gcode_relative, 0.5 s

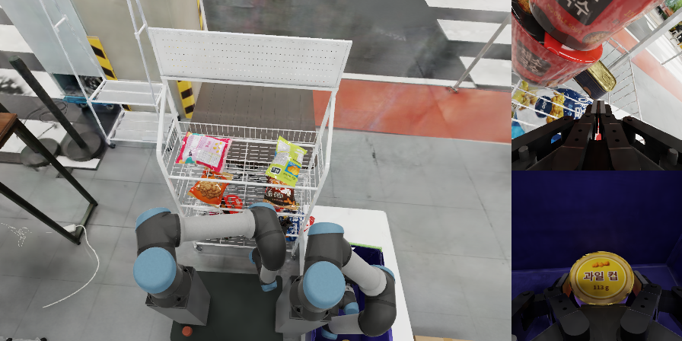R 291 -581 239, 84 -7 -54, -8 -100 0, 70. L 484 -212 483, 81 -35 -47, 4 -76 65, 1. Camera -196 -40 1943, 57 2 -82, 8 -100 3

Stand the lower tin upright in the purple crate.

T1 G91 G1 X0.0 Y0.0 Z0.0 A0.0 B0.0 C0.0 S59.6
T2 G91 G1 X3.1 Y-3.6 Z0.0 A-0.2 B0.1 C0.0 S0.0
